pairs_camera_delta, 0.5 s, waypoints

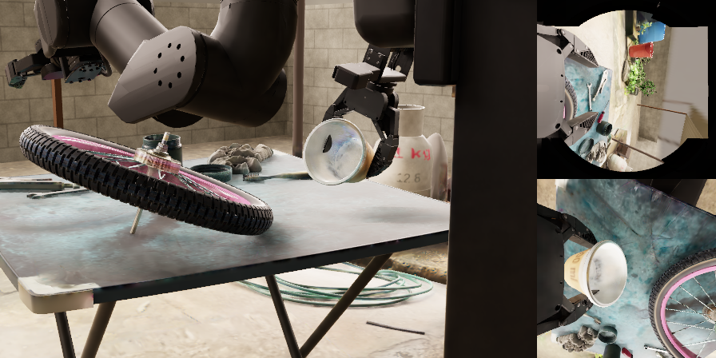R 134 -22 1311, -30 88 37, -74 -46 50, 96. L -353 -164 1192, -43 12 89, 87 -19 45, 102. Camera 296, 0 -98 -19

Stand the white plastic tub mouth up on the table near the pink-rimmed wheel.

R: position x=-43 y=-47 z=+9 rotation rx=-22.1 ry=+1.5 rz=+19.1 grip=-11 | L: position x=-15 y=+32 z=-144 rotation rx=+1.1 ry=-1.9 rz=-9.5 grip=-11
